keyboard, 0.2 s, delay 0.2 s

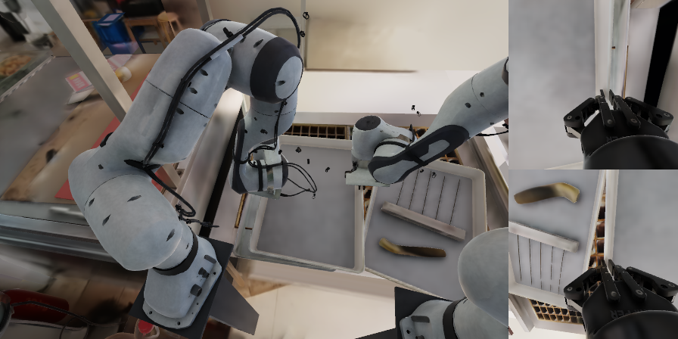R 319 880 543, 14 99 -3, -96 14 23, 13. L -79 885 545, -14 99 3, -96 -14 23, 16. Camera 1012, -10 79 60, 99 13 0

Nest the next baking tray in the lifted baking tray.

R> a30 f7 w9 q1 x13 L> a30 f6 w3 q1 x16
